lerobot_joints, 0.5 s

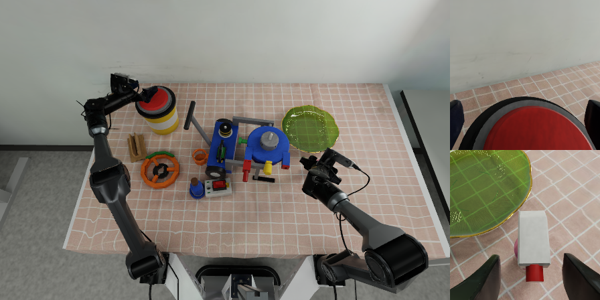R joints 26 82 -43 -59 46 101, 331 -296 129, 58 -41 -71, -59 -81 -1, 50. L joints 25 137 -131 -72 59 69, 621 370 225, 77 -54 -34, -49 -84 22, 100. Camera -42 36 947, 47 2 -88, 1 -100 -2
{"right_j1.pos": 25.7, "right_j2.pos": 82.5, "right_j3.pos": -43.3, "right_j4.pos": -59.3, "right_j5.pos": 46.1, "right_j6.pos": 100.8, "right_grip.pos": 49, "left_j1.pos": 25.2, "left_j2.pos": 137.3, "left_j3.pos": -130.8, "left_j4.pos": -71.7, "left_j5.pos": 59.4, "left_j6.pos": 69.0, "left_grip.pos": 99}

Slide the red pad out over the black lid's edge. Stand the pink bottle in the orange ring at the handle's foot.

{"right_j1.pos": 25.7, "right_j2.pos": 82.5, "right_j3.pos": -43.3, "right_j4.pos": -59.3, "right_j5.pos": 46.1, "right_j6.pos": 100.8, "right_grip.pos": 49, "left_j1.pos": 25.4, "left_j2.pos": 138.7, "left_j3.pos": -127.9, "left_j4.pos": -74.1, "left_j5.pos": 57.9, "left_j6.pos": 72.5, "left_grip.pos": 99}
